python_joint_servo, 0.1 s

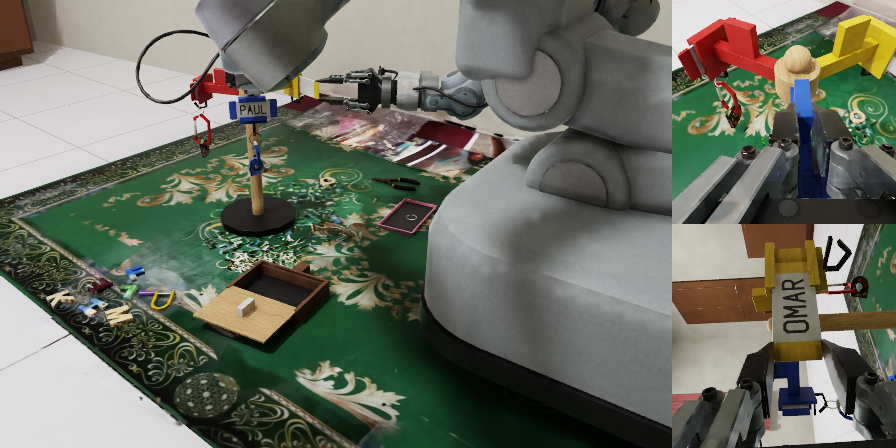R joints -74 53 -12 97 114 11 -28, 433 -59 299, 86 50 1, 1 0 -100, 35. L joints 43 -31 23 -108 -51 12 1, 497 84 330, 63 -62 -46, -70 -71 0, 10. Camera -365 993 696, 51 -71 -48, -81 -58 -1
right.servo_j([-1.286, 0.922, -0.208, 1.692, 1.998, 0.196, -0.486])
right.gripper.move(0.035)
left.servo_j([0.743, -0.536, 0.403, -1.889, -0.881, 0.204, 0.019])
left.gripper.move(0.010)

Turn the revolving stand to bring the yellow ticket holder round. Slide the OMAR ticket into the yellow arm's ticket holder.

right.servo_j([-1.260, 0.928, -0.201, 1.678, 2.008, 0.183, -0.472])
right.gripper.move(0.000)
left.gripper.move(0.000)
